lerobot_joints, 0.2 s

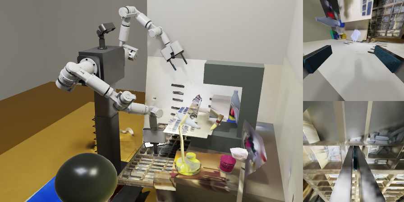R joints -39 107 19 -30 39 70 -40, 421 -87 -237, 11 -5 -99, 99 0 11, 0. L joints 107 -98 77 105 10 23 68, 460 380 288, 56 -3 -83, -83 2 -56, 94. Camera 939 -1617 742, -32 88 -34, 94 34 0
{"right_j1.pos": -39.2, "right_j2.pos": 106.6, "right_j3.pos": 18.6, "right_j4.pos": -30.1, "right_j5.pos": 38.9, "right_j6.pos": 69.6, "right_j7.pos": -39.9, "right_grip.pos": 0, "left_j1.pos": 107.0, "left_j2.pos": -97.5, "left_j3.pos": 77.1, "left_j4.pos": 105.4, "left_j5.pos": 9.6, "left_j6.pos": 23.4, "left_j7.pos": 68.2, "left_grip.pos": 100}

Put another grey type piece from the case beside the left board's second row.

{"right_j1.pos": -40.7, "right_j2.pos": 106.2, "right_j3.pos": 22.4, "right_j4.pos": -31.3, "right_j5.pos": 34.9, "right_j6.pos": 70.7, "right_j7.pos": -40.3, "right_grip.pos": 0, "left_j1.pos": 107.0, "left_j2.pos": -97.5, "left_j3.pos": 77.1, "left_j4.pos": 105.4, "left_j5.pos": 9.6, "left_j6.pos": 23.4, "left_j7.pos": 68.2, "left_grip.pos": 100}
